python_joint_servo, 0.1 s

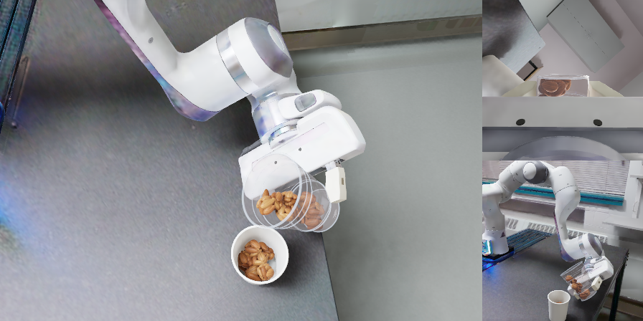R joints 5 53 -11 -96 -93 110 57, 653 -228 113, 18 -98 -11, 73 6 68, 68. Camera 540 -390 580, 4 45 -89, 100 -8 0
arm.servo_j([0.089, 0.923, -0.194, -1.670, -1.625, 1.916, 1.000])
arm.gripper.move(0.068)

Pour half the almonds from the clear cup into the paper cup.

arm.servo_j([0.092, 0.897, -0.159, -1.715, -1.550, 1.918, 0.772])
arm.gripper.move(0.065)
